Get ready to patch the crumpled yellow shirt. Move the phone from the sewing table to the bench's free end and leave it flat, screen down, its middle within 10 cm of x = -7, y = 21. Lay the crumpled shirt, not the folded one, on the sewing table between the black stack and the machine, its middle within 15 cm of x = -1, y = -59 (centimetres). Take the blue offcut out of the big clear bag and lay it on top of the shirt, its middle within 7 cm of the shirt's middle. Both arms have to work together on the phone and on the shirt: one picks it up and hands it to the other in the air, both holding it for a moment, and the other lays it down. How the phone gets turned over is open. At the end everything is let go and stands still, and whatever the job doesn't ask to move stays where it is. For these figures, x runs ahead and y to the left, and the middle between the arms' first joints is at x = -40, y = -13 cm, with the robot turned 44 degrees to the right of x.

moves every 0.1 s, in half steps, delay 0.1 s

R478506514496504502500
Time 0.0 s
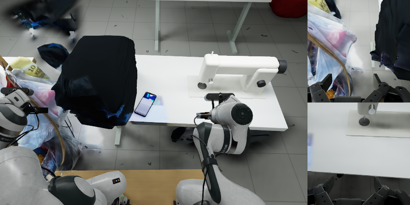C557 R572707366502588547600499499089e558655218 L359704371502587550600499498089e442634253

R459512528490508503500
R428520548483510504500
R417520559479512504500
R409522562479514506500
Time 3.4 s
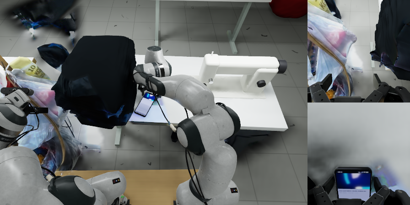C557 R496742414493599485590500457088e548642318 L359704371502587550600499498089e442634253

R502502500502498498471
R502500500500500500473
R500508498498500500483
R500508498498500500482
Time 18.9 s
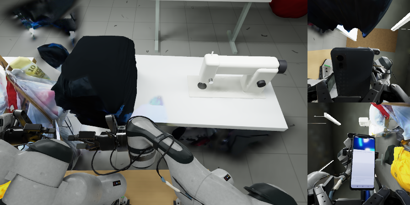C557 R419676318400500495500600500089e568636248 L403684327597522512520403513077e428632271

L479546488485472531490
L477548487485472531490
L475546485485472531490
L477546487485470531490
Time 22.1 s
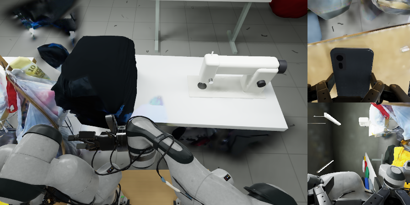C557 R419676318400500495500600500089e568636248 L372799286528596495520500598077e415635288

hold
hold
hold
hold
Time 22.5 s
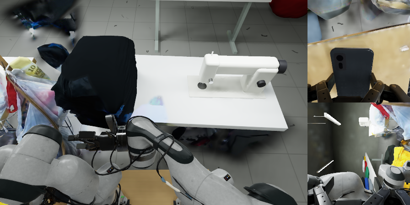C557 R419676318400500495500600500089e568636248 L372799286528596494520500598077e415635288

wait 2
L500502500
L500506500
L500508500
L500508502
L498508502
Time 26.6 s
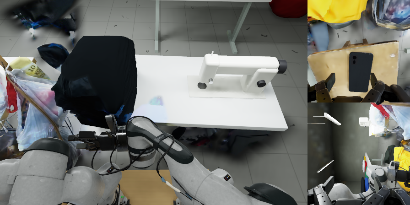C557 R419676318400500495500600500089e568636248 L354777282520598497512500599075e427632276

L410462476501492510486
L404472475501492510492
L400486475499490510485
L398492477501490510492
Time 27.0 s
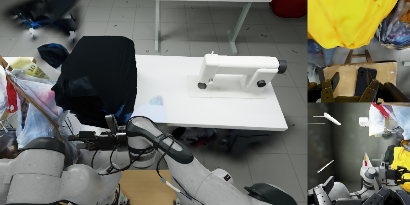C557 R419676318400500495500600500089e568636248 L337771277513599498506501600062e423633279

L398500477503492510486
L396504477501492510492
L398506479501492510485
L399506481501492510492
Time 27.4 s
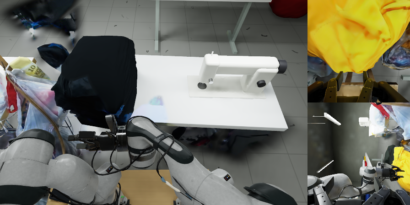C557 R419676318400500495500600500089e568636248 L316771272505600499499501600046e411637286

L419506483503494508490
L439504487501496506500
L470502499
L490502501
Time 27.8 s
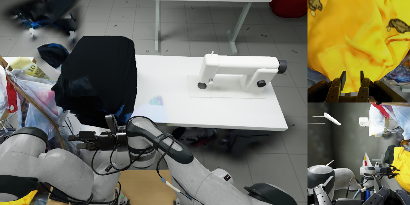C557 R419676318400500495500600500089e568636248 L303771269500600500495500600035e403642290

L502504502
hold
hold
hold
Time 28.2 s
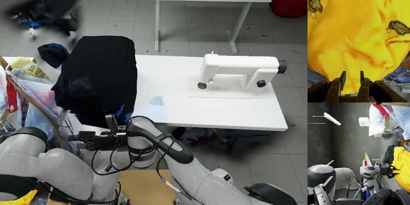C557 R419676318400500495500600500089e568636248 L303771269500600500495500600035e402642290

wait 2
L500506504
L499512508
L499514508500498500500
L499514508
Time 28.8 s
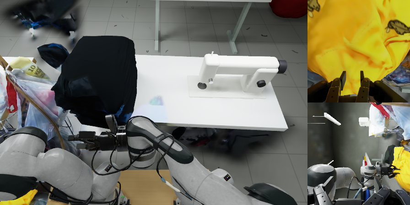C557 R419676318400500495500600500089e568636248 L303774271500600500495500600035e401642291

L500506504
L500508504
L500510502
L500516504
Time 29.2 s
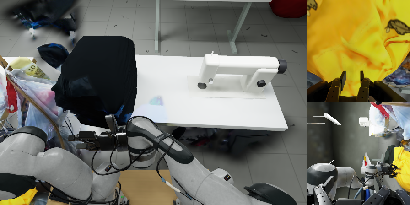C557 R419676318400500495500600500089e568636248 L303775271500600500495500600035e400643292

L499516506
L500514504
L500512504500498500500
L500514504
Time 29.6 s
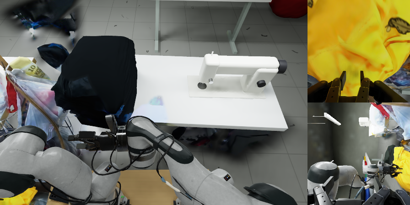C557 R419676318400500495500600500089e568636248 L303778272500600500494500600035e399644293

L500510504
L500508502
L500506500
L500508500
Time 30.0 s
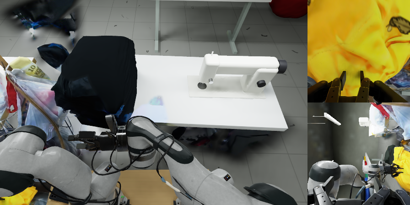C557 R419676318400500495500600500089e568636248 L303780273500600500494500600035e398645293

L500510500
L500512500
L500512500
L500514500
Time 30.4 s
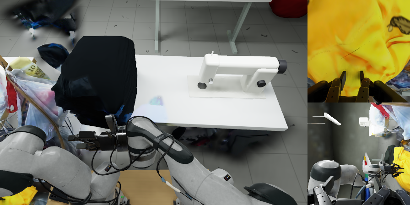C557 R419676318400500495500600500089e568636248 L303781273500600501494499600035e397646293

L500500500
L500500500
hold
hold
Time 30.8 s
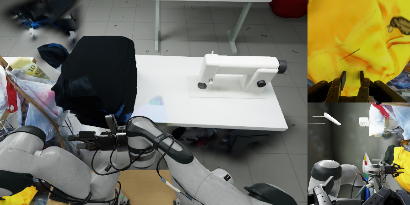C557 R419676318400500495500600500089e568636248 L303781273500600501494499600035e397646294

L502502500500500500465
L502502500500500500465
L502502500500500500468
L502502500500500500478
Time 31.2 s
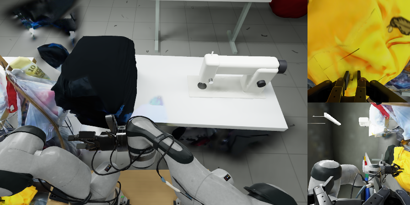C557 R419676318400500495500600500089e568636248 L302781273500600501494499600011e397646294

L502502500500500500489
L502502500500500500490
L502502500500500500490
L502502500500500500490
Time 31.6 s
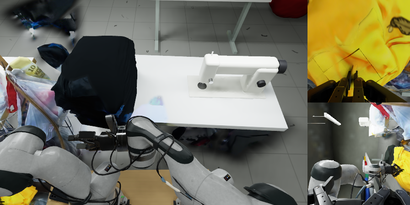C557 R419676318400500495500600500089e568636248 L303781273499600501494499600011e397645293

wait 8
L500476500
L500452500
L500426500
L500418498
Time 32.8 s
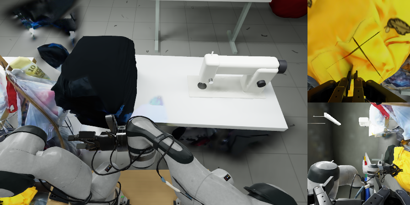C557 R419676318400500495500600500089e568636248 L303774273499600501494499600010e401643292

L502420498
L504418500
L513412506498504500490
L523410509498506500490
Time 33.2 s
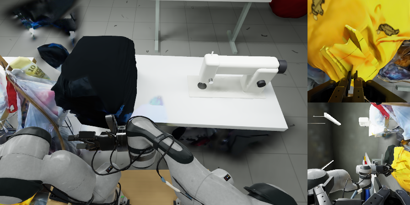C557 R419676318400500495500600500089e568636248 L304758274500600501495499600010e411637286

L538408516500508500491
L548408519500510500491
L560406523500512500491
L564406523498514500491
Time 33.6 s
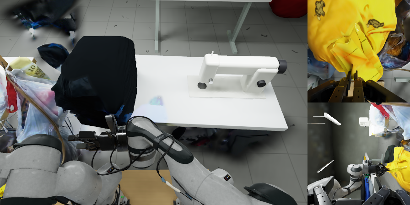C557 R419676318400500495500600500089e568636248 L314739278500600501503499600010e427632276

L568406526498514502491
L566406525498512502491
L565408527500512500491
L566408525498514500491
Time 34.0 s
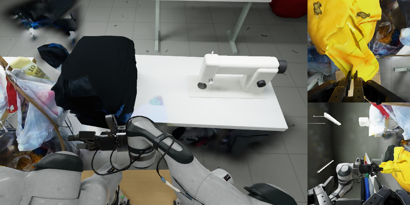C557 R419676318400500495500600500089e568636248 L328721285500600501514499599010e444632263

L564408525498514502491
L566406525498514502491
L568408526500514500491
L567410528500514500491
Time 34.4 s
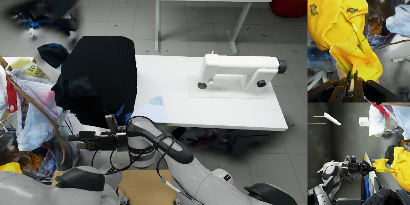C557 R419676318400500495500600500089e568636248 L342703291500600501526499597010e455635255

L569414530500514500491
L575418532500514500491
L579422535500514500491
L581426535500512500491
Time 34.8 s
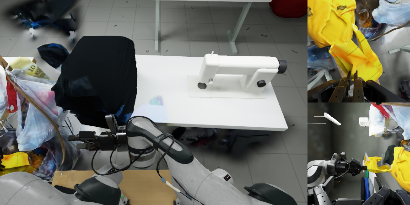C557 R419676318400500495500600500089e568636248 L359684300501600501538499592010e464638250

L586434538500512500491
L590442540500514502491
L592448542500514502491
L590452542500512500491
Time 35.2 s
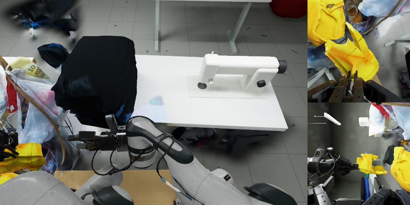C557 R419676318400500495500600500089e568636248 L378674309500600500548500587010e469641246

L573460534500508500491
L555468526500506500491
L527482509
L508492501
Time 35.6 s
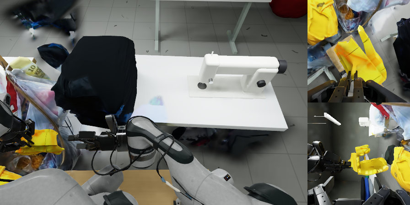C557 R419676318400500495500600500089e568636248 L388669314501600500552499585010e471643245

L496496496
L496496498
L498494498
L498494498
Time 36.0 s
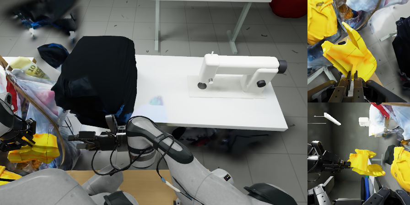C557 R419676318400500495500600500089e568636248 L388669314501600500552499585010e471643245

L498496496
L498498496
hold
hold
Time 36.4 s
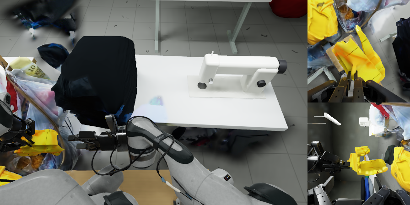C557 R419676318400500495500600500089e568636248 L388669314501600500552499586010e471643245

hold
hold
hold
hold
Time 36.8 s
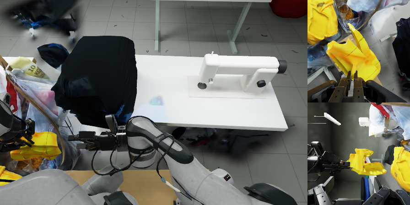C557 R419676318400500495500600500089e568636248 L388668314501600500552499586010e471643245

hold
hold
hold
hold
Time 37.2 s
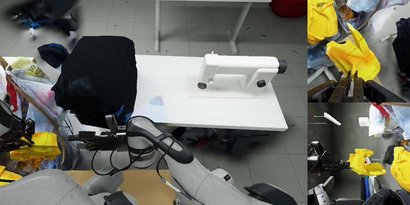C557 R419676318400500495500600500089e568636248 L388668314500600500552499586010e471643245

hold
hold
hold
hold
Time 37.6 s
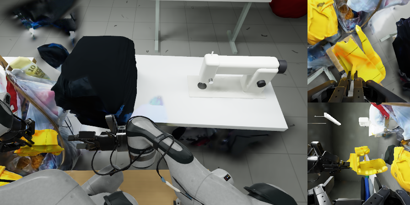C557 R419676318400500495500600500089e568636248 L388668314500600500552499586010e471643245

hold
hold
hold
hold
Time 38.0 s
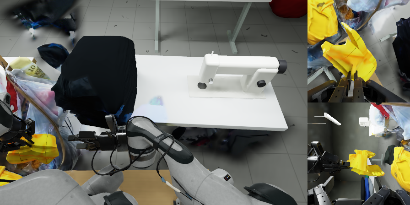C557 R419676318400500495500600500089e568636248 L388668314500600500552499586010e471643245

hold
hold
hold
hold
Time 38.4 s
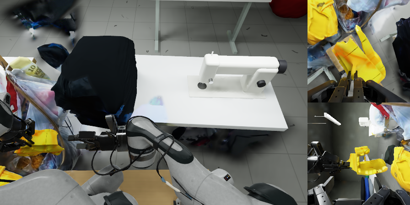C557 R419676318400500495500600500089e568636248 L388668314500600500552499586010e471643245

hold
hold
hold
hold
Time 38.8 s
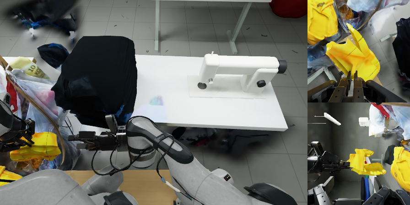C557 R419676318400500495500600500089e568636248 L388668314500600500552499586010e471643245

hold
hold
hold
hold
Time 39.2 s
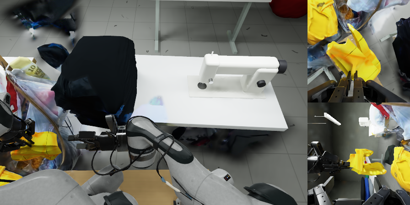C557 R419676318400500495500600500089e567636248 L388668314500600500552499586010e471643245

hold
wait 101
R479506510
R460514518
R437520527
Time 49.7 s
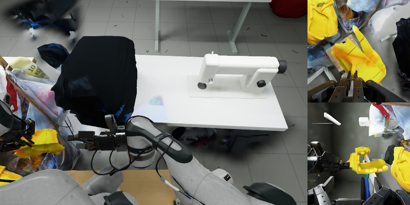C557 R414678320400500495500600500089e563634253 L388668314501600500552499586009e471643245

R428520528
R424508514
R423502504
R436494499
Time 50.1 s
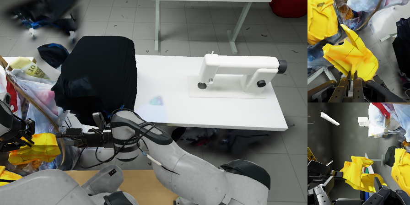C557 R401680322400500495500600500089e554631263 L388668314501600500552499586009e471643245

R447492502
R472492503500500500460
R492500503500500500460
R502502502500500500460
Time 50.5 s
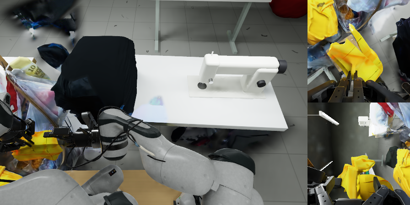C557 R394679322400500495500600500077e549631269 L387668313500600500552499586009e471643245

R502500498500500500460
R500498498500500500460
R500498498500500500460
R500500500500500500460
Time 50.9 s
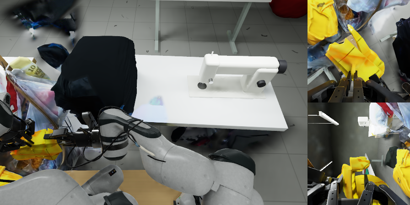C557 R394679322400500495500600500034e549631268 L387668314500600501552499586009e471643245

R500500500500500500461
R500500500500500500471
R500500500500500500471
R500500500500500500472
